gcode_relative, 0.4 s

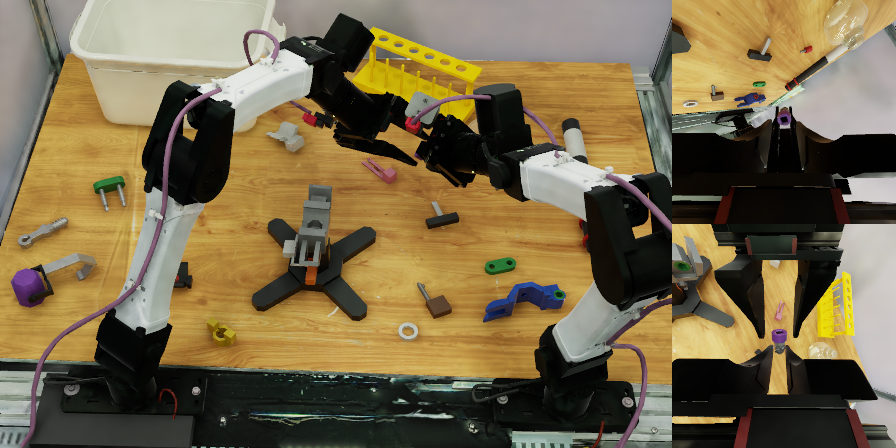R 348 -125 155, 60 62 -50, 80 -43 43, 16. L 360 -89 170, 5 -66 -75, 79 -43 43, 38. Camera -668 0 1199, 64 2 -77, 3 -100 0

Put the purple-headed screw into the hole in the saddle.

T1 G91 G1 X0.0 Y0.0 Z0.0 A0.0 B0.0 C0.0 S0.0
T2 G91 G1 X0.2 Y0.2 Z-1.1 A0.0 B0.0 C0.0 S37.6
